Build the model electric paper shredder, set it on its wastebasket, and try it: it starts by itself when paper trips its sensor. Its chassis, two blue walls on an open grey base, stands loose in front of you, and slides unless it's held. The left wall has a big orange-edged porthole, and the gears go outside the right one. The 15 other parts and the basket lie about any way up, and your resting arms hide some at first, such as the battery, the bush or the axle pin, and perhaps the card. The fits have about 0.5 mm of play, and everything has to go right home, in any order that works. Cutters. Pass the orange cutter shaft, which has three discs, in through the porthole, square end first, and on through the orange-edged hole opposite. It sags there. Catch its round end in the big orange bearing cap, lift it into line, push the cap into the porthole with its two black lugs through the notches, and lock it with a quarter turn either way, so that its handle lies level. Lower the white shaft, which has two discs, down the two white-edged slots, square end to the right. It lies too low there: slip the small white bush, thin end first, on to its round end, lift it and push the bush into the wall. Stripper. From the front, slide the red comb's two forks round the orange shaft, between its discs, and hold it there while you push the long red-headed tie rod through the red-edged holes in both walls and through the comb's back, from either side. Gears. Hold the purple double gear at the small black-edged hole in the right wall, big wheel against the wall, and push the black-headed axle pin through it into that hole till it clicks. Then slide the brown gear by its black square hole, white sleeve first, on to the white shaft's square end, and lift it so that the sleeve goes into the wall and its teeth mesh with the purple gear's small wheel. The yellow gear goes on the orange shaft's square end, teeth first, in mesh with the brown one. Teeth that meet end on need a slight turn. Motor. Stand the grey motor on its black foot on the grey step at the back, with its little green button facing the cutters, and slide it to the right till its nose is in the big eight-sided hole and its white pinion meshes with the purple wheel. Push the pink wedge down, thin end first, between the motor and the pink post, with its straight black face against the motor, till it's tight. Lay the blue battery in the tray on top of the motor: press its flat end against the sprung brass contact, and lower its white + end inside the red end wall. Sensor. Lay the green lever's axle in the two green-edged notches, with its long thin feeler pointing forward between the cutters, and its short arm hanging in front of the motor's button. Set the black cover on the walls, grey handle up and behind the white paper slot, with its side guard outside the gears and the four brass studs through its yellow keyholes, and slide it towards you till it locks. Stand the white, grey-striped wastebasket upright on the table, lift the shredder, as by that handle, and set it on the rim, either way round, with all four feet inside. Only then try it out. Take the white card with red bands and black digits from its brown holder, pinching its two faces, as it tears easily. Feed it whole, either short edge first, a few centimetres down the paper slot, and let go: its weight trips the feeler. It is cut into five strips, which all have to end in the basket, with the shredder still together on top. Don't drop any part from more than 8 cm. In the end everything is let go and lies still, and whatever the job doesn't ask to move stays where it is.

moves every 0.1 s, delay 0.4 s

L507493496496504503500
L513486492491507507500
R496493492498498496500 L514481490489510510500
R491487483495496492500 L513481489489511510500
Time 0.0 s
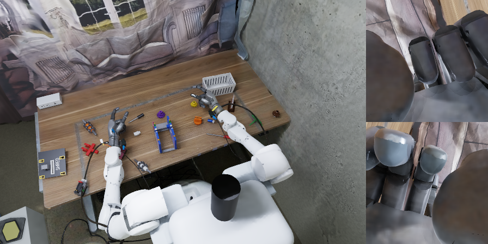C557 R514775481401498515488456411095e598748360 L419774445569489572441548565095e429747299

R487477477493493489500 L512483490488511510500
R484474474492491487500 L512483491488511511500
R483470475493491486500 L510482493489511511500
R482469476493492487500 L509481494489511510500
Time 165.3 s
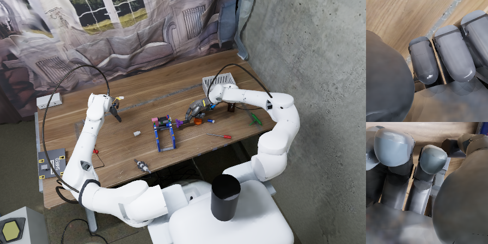C557 R506794445457559432505426433014e602701399 L409768441491597478463518591093e408712327

L519487513502494490500
L521489512500495490500
L526489513498493487500
L525489513499494489500
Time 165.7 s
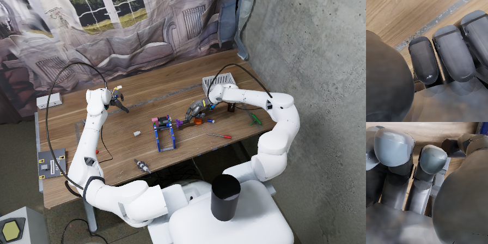C557 R506794445457559432505426433014e602701399 L420761449519597483455524586093e411714332

L528490511499495490500e506495513
L532492510497494489500e507494514
L532493510496495490500
L535495507495496491500
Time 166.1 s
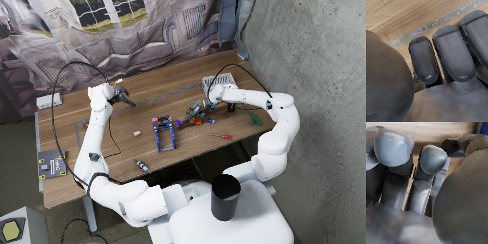C557 R506794445457559432505426433014e602701399 L428757453533593484452531582093e415714337

L537497504493496492500
L541498503493497492500
L529498503496498495500
L528501499495499496500e506490511
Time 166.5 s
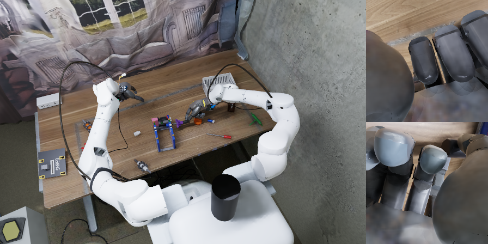C557 R506794445457559432505426433014e602701399 L440755456548586482451543576093e418713342

L531504496492498497500e507487513
L534504496491498498500
L525500498494499499500
L526503494493500500500
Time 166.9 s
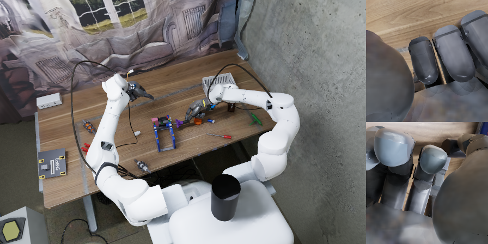C557 R506794445457559432505426433014e602701399 L453755456557579477453554570093e423712348

L528507489491499502500
L536508486489499502500e512482516
L526505491493500502500e506482512
L513505491494500506500
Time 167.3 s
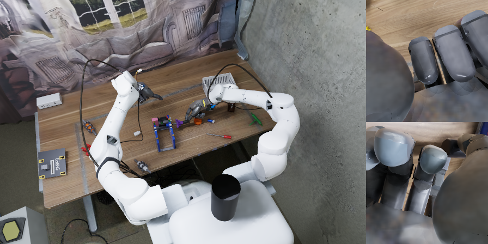C557 R506794445457559432505426433014e602701399 L463756454559575470453562563093e427708353

L511506488493498507500
L517508485492499507500
L515506488493500506500e510480511
L508503494496500504500e504481508
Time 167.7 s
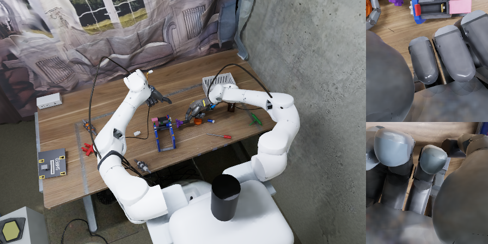C557 R506794445457559432505426433014e602701399 L473759449557573462450568554093e431703358

L497501497498500506500
L497502494498499506500
L500504492497499506500
L502504493497500505500e505484506
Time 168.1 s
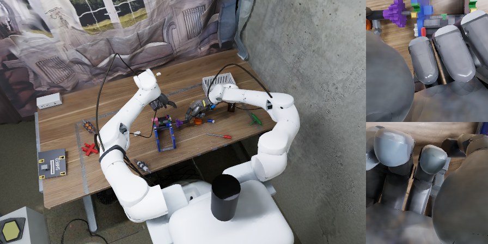C557 R506794445457559432505426433014e602701399 L480762443553572455446570547093e434698361

L501503494497500505500e505482506
L495501497498499507500
L497501496498499506500
L500502496498500503500
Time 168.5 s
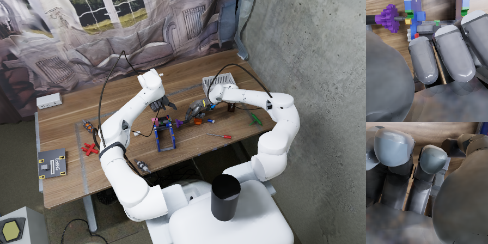C557 R506794445457559432505426433014e602701399 L481764440549573452441568542093e436694363

hold
Le500493501
Le499493501
L496499502
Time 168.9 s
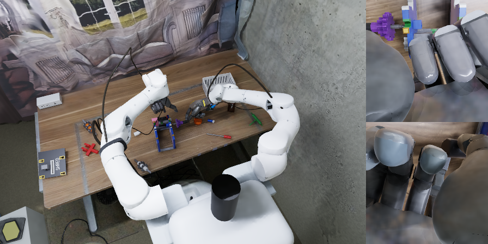C557 R506794445457559432505426433014e602701399 L480764438545574450436566540093e438690365

hold
hold
hold
hold
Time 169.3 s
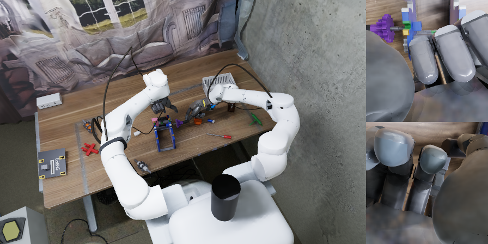C557 R506794445457559432505426433014e602701399 L480764439544575451436565541093e438689365

hold
hold
hold
R500499498500501499490
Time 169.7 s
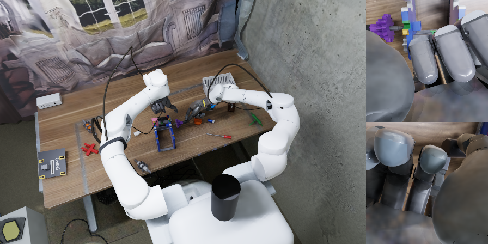C557 R506794445457559432505426433014e602701399 L480764438545574450436566540093e438688365

R499497495
R498497496
R498498498
hold
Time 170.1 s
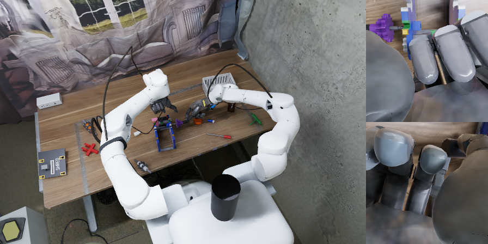C557 R506794445457559432504426433014e602701399 L480764438545574450436566540093e438688365

hold
hold
hold
R499499500502500500490
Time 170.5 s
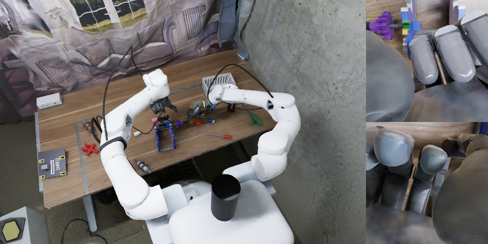C557 R506793444457559432504426433014e603700399 L480764438545574450436566540093e438688365

R499499500503501500490
R499500499504500500490
R499500499504500501490
R497501498
R495501497
R493500497
R492500497
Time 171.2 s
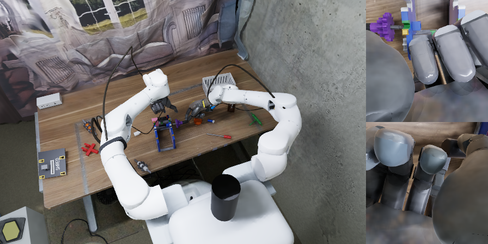C557 R505793444456562435504429429014e604700399 L480764438545574450436566540093e438688365

R493501497
R493501498
R492500498
R493500498
